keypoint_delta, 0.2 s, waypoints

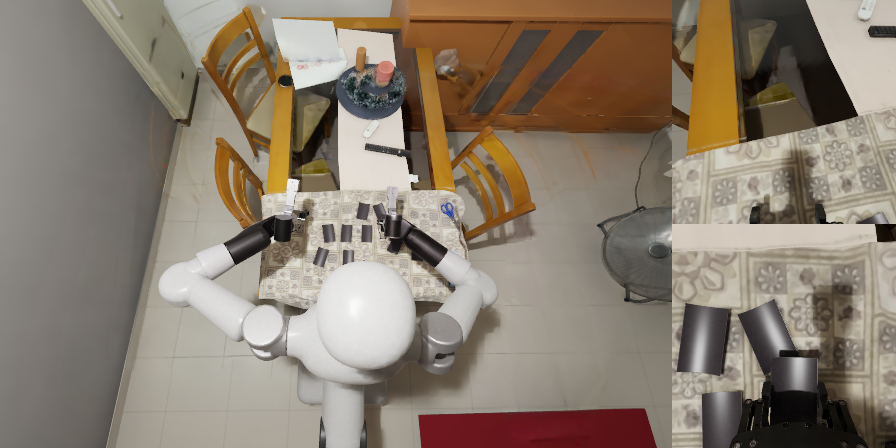R 233 1233 414, 10 92 38, 99 -7 -10, 47. L -151 1173 445, 9 81 58, 99 0 -15, 60. Camera 1278, 1 95 31, 100 -1 0

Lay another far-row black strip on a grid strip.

R450500478495497501485501505 L500500500504500499495500501
